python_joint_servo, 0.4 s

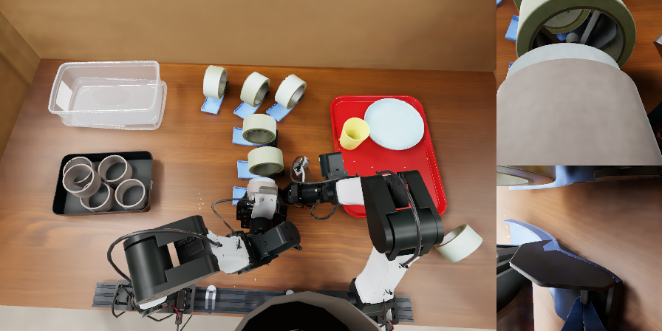R joints 10 112 41 0 -51 17, 281 -60 16, 4 81 -59, 7 -59 -80, 0. L joints -65 107 36 23 -56 -40, 265 -10 65, 90 -2 -43, -3 -100 -2, 82. Camera 0 13 908, 39 2 -92, 5 -100 0
right.servo_j([0.176, 1.949, 0.715, -0.004, -0.894, 0.289])
right.gripper.move(0.000)
left.servo_j([-1.129, 1.861, 0.621, 0.406, -0.972, -0.704])
left.gripper.move(0.082)

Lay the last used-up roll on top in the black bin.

right.servo_j([0.180, 1.954, 0.712, -0.004, -0.857, 0.291])
left.gripper.move(0.040)
